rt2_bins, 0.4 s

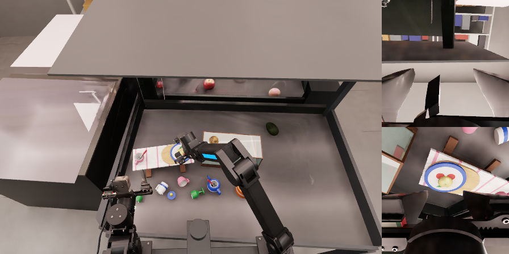R 449 59 222, 44 27 -86, -52 85 0, 64. L 245 260 455, 99 5 -11, -5 100 -3, 84. Camera -84 30 1219, 57 0 -82, -3 -100 -2

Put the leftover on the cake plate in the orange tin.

0 140 134 115 128 131 130 60 128 128 128 128 128 128 0
